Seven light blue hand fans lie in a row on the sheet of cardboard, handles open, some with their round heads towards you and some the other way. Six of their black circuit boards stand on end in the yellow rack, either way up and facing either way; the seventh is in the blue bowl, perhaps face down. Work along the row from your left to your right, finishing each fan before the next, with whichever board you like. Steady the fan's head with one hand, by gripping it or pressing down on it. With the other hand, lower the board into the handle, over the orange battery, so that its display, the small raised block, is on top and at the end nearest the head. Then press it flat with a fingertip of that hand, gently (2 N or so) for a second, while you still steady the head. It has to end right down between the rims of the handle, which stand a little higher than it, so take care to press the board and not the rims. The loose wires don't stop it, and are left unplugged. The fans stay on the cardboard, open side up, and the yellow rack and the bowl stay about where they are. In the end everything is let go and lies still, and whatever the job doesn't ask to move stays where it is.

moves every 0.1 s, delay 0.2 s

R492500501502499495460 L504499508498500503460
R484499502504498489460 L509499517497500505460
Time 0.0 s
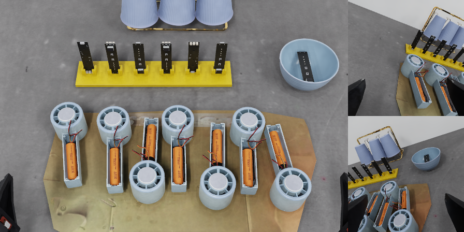C556 R567632311481522596593536510089 L434640313512526596593463498089

R479498503505499488464 L512494527499499506464
R478498504505501490484 L514491533501499506483
R473498505505501491494 L516490535501499505493
R470498505505502492500 L517491536501499504500
R478496504504502495500 L512493527
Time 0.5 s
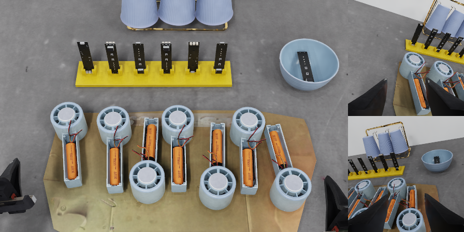C556 R553634312479521595597519517040 L442641326510534593596473500039

R479496504504502496500 L512494526502499502500
R473498504504501496500 L515496530501500503500
R471498503504500496500 L515497532500500503500
R472496504505501497500 L516497532500500503500
R471497504505501497500 L517499533500499503500
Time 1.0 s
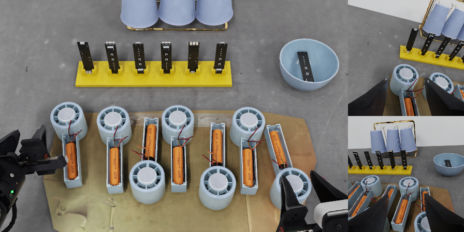C556 R541635313480520596598509519040 L448641339509536593597477500039

R471498503504500498500 L517500534500499503500
R470498503504500498500 L517502534500500503500
R467500504504500497500 L517502534500500503500
R467502504504500496500 L517503533500500504500
R466503504504500496500 L517505533499500504500
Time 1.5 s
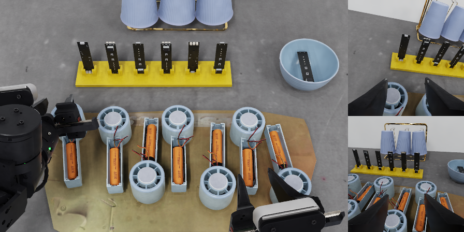C556 R524637315480516597598500520040 L458643356507538592599484500039

R465505503504500496500 L516507533499500504500
R464506503503500496500 L516509533498500504500
R478503502502500498500 L510507520499500503500
R478505503502500497500 L509509519499500504500
R472508504503500495500 L511510525498500504500
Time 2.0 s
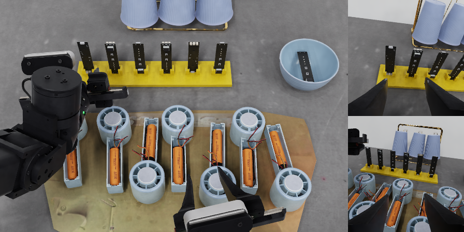C556 R509640317480513597598493521040 L465645369505540592599489499039

R469510503503499494500 L513512527498500504500
R477507502503500496500 L510511521498500504500
R482507504503500496500 L506512517498500504500
R485507504503500495500 L504511515498500504500
R488507504502499495500 L503511513498500504500
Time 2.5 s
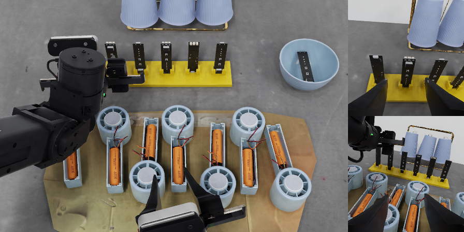C556 R498643318480511597597486521040 L470648379504541591600495498039

R490506504502499496500 L502510510498499504500
R491506503501500497500 L501509509499499503500
R492506503501500497500 L501509508
R493506502501499497500 L501508507499500502500
R493506502501499497500 L501507508
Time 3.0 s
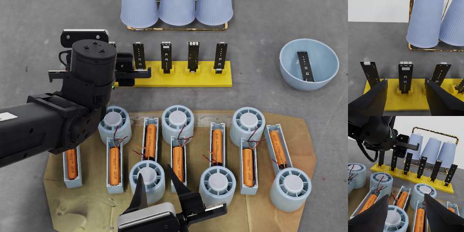C556 R493645320480509598596480521040 L471651383502543590600499498039

R493505502501499497500 L501507508499500502500
R495505502 L500508505
R497504501 L499506503
R498503500 L499505502
R498503500 L498505502
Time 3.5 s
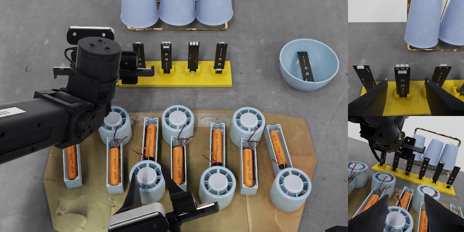C556 R492647321480508598595477521040 L472652386502543590600501498039

R498503499 L498506501
R498503499 L498506501
R499502500 L498504501
L499502501
hold
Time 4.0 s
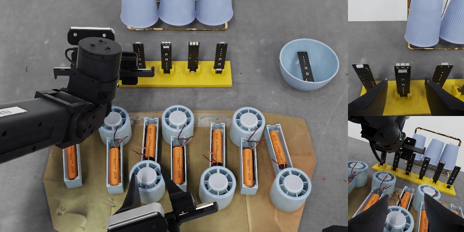C556 R491647321480508598595476522040 L472653386501543590600502498039

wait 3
L499503507
L498506514502500499500
L498507515
L500505514503501499500
L503501509
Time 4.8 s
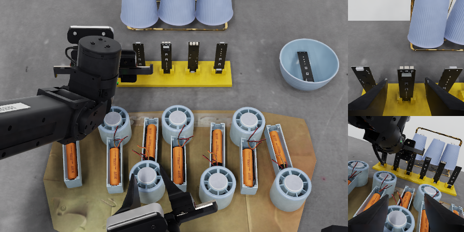C556 R491647321480508598595476522040 L470656391500542591600501500039

L503500505
L503499502501501499470
L502499501500501499470
L502500500500501500483
L502500500500501500490
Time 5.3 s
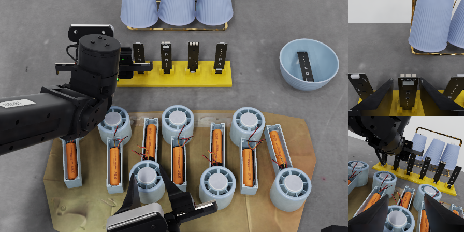C556 R491647321480508598595476522040 L471656392500541591600501500019

L502500500500501500490
L501501500500501500490
L501498500
L501495500
L501491500
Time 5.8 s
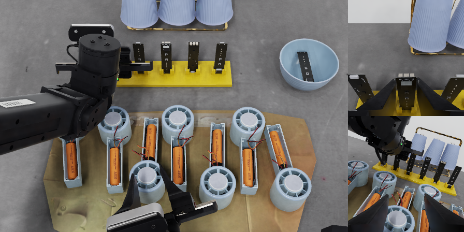C556 R491647321480508598595476522040 L471656392501541591600501499019

L501487500
L501481500
L500478500
L500484499
L500493499
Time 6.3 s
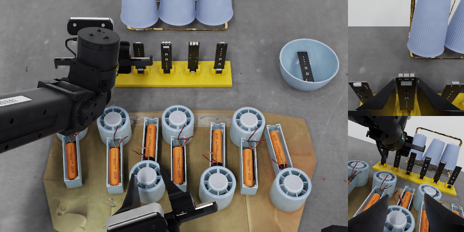C556 R491647321480508598595476522040 L471651393501541591600501499019

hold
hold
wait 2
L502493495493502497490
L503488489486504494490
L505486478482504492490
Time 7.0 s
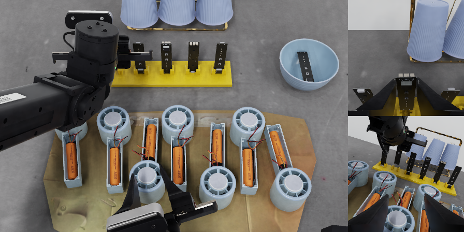C556 R491647321480508598595476522040 L472648392503545589600499497019

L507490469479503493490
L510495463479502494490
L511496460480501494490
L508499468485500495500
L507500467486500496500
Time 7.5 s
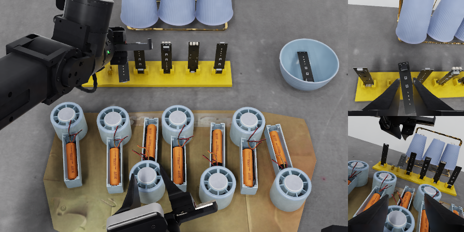C556 R491647321480508598595476522040 L475641379512566574599488494008

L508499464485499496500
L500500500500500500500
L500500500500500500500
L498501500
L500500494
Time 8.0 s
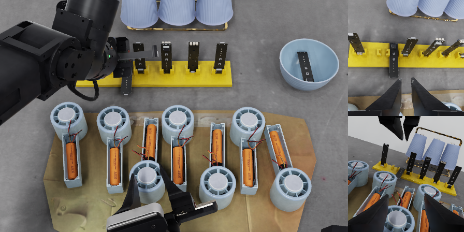C556 R491647321480508598595476522040 L477641372515574566599484496008

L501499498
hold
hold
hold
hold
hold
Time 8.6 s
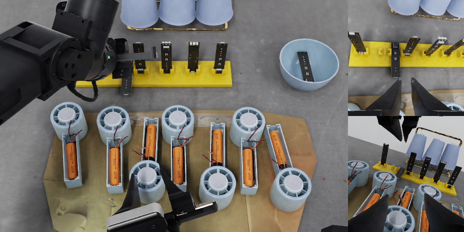C556 R491647321480508598595476522040 L477641370515575565599484496008

hold
R493501499501500502500 L505503504504499503531
R486503499501500505500 L511507508509498505531
R478502497502499506500 L521511515512498506518
R474502497502499506500 L528514519512498506500
R483501498501500504500 L519509514508499504500
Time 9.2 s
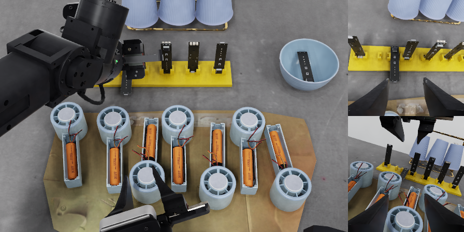C556 R486649321478507597595479523040 L482643372511570571599489496038

R483502498501501504500 L518506515508498504500
R480502498501501504500 L520506517509498504500
R478504496501500504500 L522511516508498504500
R485502497500500503500 L517509511506499503500
R489502500500500503500 L510506513506499503500
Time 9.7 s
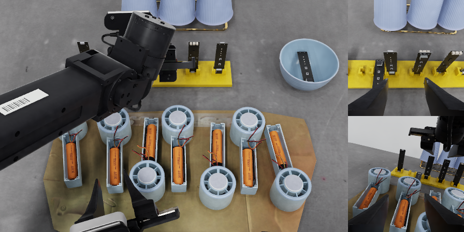C556 R474650320476503597596485524040 L494649379505561579600496497038

R491503502501501503500 L506506513506499503500
R492505503501500503500 L505508511505499503500
R494503503 L505507509504499502500
R495501503500500502500 L504505509504500502500
R495501502 L503504508503500502500
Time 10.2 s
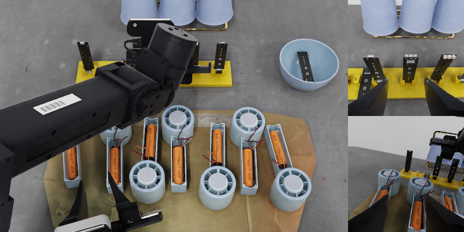C556 R471652321476502597596488524040 L497652383502555583600499498038

R494503501500500502500 L503505507503500502500
R494504502 L504505507503499502500
R496503501 L503505506
R498501501 L502503504
L500502503
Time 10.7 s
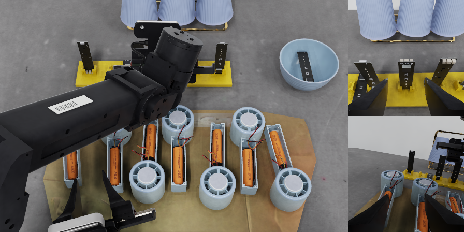C556 R468653321476501597597489524040 L498654385501552585600501499038

L500502502
L500502501
L500502501
L500502501
L500502501
hold
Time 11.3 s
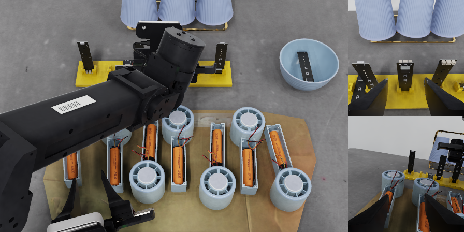C556 R468653322476501597597490524040 L498654386500552586600502499038

hold
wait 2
L500506507501500499500
L500513513503500499500
L499514515
L499510514502501499500
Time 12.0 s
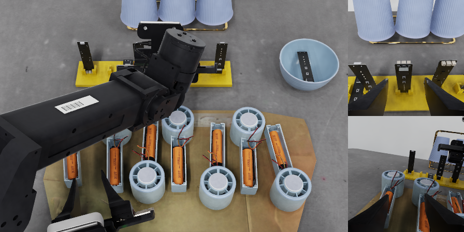C556 R468653322476501597597490524040 L498658389500550587600502499038

L500503509
L501501505
L501500502500501499471
L501501501500500499471
L501501501500500499483
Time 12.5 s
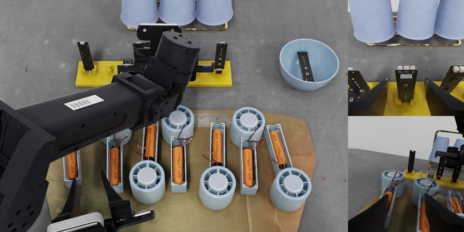C556 R468653322476501597597490524040 L498659392501548588600501499026

L500501501500500499491
L500501500500500499491
L500501500500500499491
L500499500
L500496500
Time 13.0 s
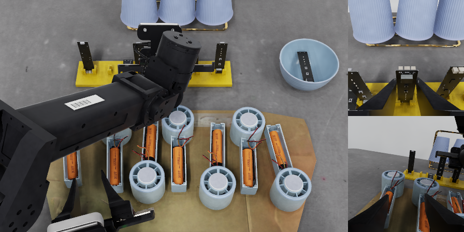C556 R468653322476501597597490524040 L498659392501548588600500499019

L500492500
L500488500
L500481500
L500476500
L500482500
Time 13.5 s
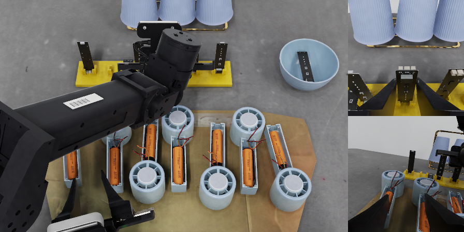C556 R468653322476501597597490524040 L498657392501548587600500499019

L500491499
L499498499
hold
hold
L499498499
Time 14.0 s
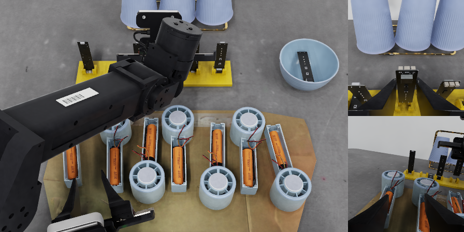C556 R468653322476501597597490524040 L499653392501548588600500499019

L499498499
hold
hold
hold
hold
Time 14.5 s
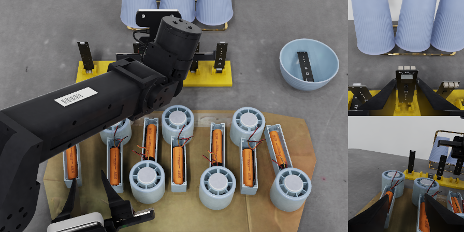C556 R468653322476501597597490524040 L498652392501548588600500499019

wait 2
L498494496494499499490
L496489492487498498490
L489482482483497497490
L482481472481496497490
L479486467482496498490
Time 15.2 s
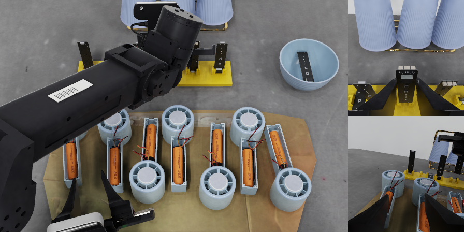C556 R468653322476501597597490524040 L496646388501561579600497502019

L479490466484497498490
L480492468486497498490
L479494467487497498490
L479496466487497498490
L479497467487498499490
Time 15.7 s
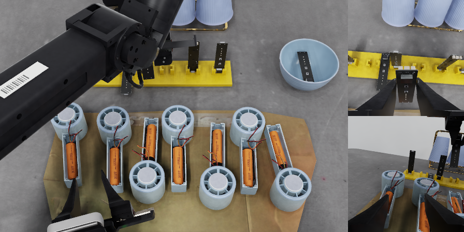C556 R468653322476501597597490524040 L487640374500576565600494507019

L479499467487498499490
L478502466487498499490
L478503465488497498490
L479505466488497498490
L480506466487497498490
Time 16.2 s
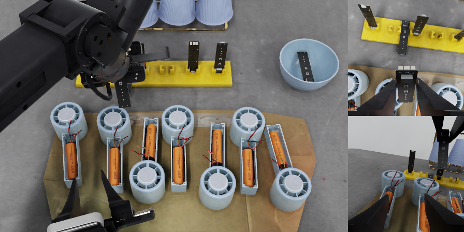C556 R468653322476501597597490524040 L477639359500587549599494512019

L480508466487498498490
L482509468487498498490
L485508473488498498490
L489508478489498499490
L491506481491498499490
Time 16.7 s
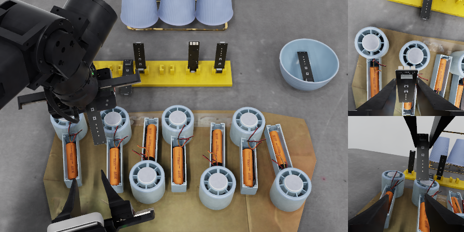C556 R468653322476501597597490524040 L468642344501595531598493518019

L494504486494499499490
L495503488494499499490
L497503490494499500490
L497503489493499500490
L498503490493499500490
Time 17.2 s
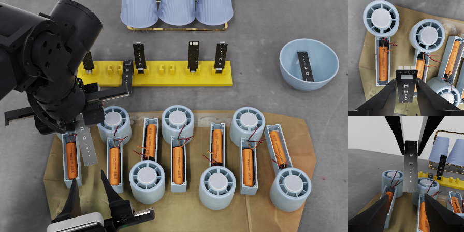C556 R468653322476501597597490524040 L465644338503598520597493521019

L498502491494499499490
L498503492494499499490
L498502493495499500490
L498501495497499500490
L499500497
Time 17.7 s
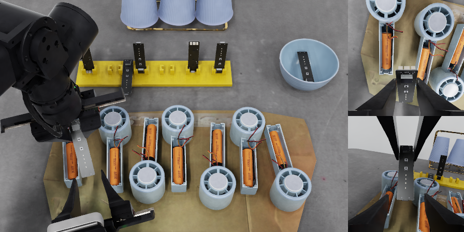C556 R468653322476501597597490524040 L464645334504599510597494524019

hold
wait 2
R498496505501500502500
R495492509
R495493510501500502500
R496497508
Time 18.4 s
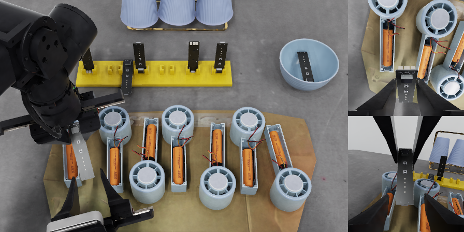C556 R467651323477500597597492523040 L464645334504599510597494524019

R497499507
R498500505
R499501503500500500500
R499502502
R499501502500500500470
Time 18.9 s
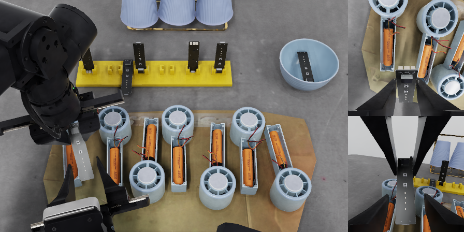C556 R466650326477499597597493523040 L464645334504599510597494524019

R500500501500500500470
R500500500500500500483
R501500500500500500491
R501500500500500500491
R501500500500500500491
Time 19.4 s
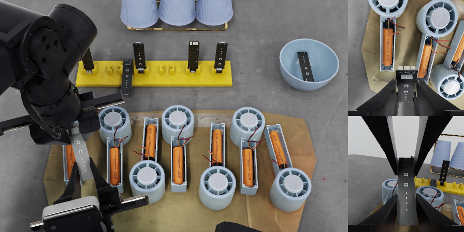C556 R466650327476499597597493524020 L464645333504599510597494524019

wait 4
L499499501500501501520
L499499501500500501520
L500497501500500500514
L502496500
R499500498 L501489499
R500500496 L501482498
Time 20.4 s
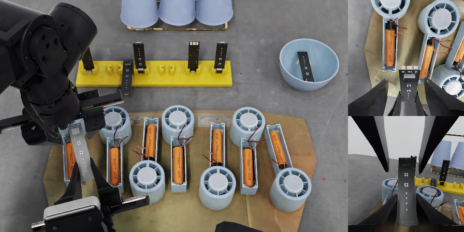C556 R466651327476499597597493524020 L463644334503599510597495524038

R499501495494496501490 L500484500501505498462
R497502495488493501490 L498489503503510497462
R492503500484492502490 L496497510504513496476
R489508505482493502490 L495502517505514495500
R488510508481495501490 L494509524505515495500
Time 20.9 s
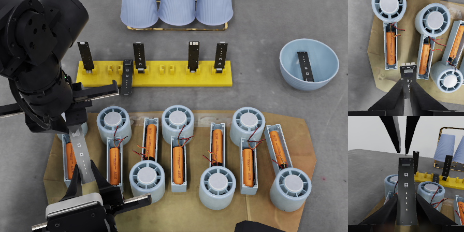C556 R466650326471510595596497529019 L462638335506599513599492515000

R488508509481496502490 L493513528506515495500
R488508509480497502490 L493516530506515495500
R489508510480499502490 L493516531506515495500
R490508508480501501490 L494515530505515495500
R492508506482502501490 L495513526505514495500
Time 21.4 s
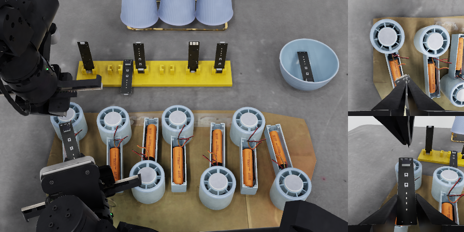C556 R460653331466536587594510533019 L456645347514597519599487493000

R495511503485502500490 L498508520505511496500
R496512502487502499490 L500505517505510496500
R496510502488503499490 L501505515504509496500
R497508502489503500490 L500506513503508496500
R498508501490503500490 L501505511503507496500
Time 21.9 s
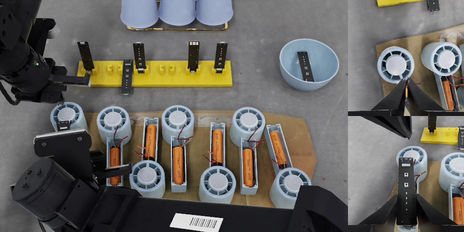C556 R457655333469555578595518525019 L453650356520596521596485477000

R498506500493502500490 L502502508503505496500
R499507500493502499490 L503502507503506496500
R499508500492503499490 L503505505502507496500
R499509501491504500490 L503507505502508496500
R499510500490504500490 L503507505503508496500
